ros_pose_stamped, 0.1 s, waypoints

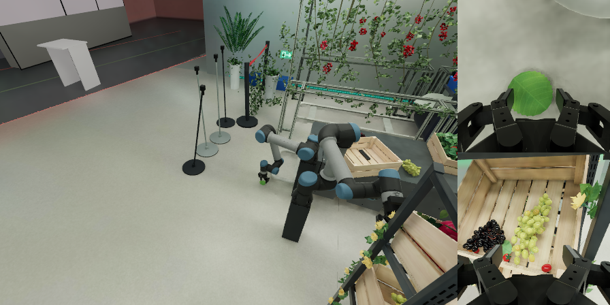R 338 -813 529, 16 -91 -39, -99 -15 -6, 78. L -384 253 -436, 6 13 -99, 93 -36 1, 56. Camera -110 -1486 1349, -28 72 -63, 93 37 0
right_pose: {position: {x: 0.3377, y: -0.8127, z: 0.5286}, orientation: {x: 0.621, y: -0.554, z: 0.435, w: 0.343}}
right_gripper: {position: 0.0777}
left_pose: {position: {x: -0.3836, y: 0.2525, z: -0.4360}, orientation: {x: -0.823, y: -0.564, z: -0.060, w: 0.037}}
left_gripper: {position: 0.0560}

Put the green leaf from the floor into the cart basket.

right_pose: {position: {x: 0.3380, y: -0.8124, z: 0.5283}, orientation: {x: 0.620, y: -0.552, z: 0.437, w: 0.347}}
right_gripper: {position: 0.0778}
left_pose: {position: {x: -0.3933, y: 0.2552, z: -0.4460}, orientation: {x: -0.821, y: -0.566, z: -0.058, w: 0.038}}
left_gripper: {position: 0.0788}
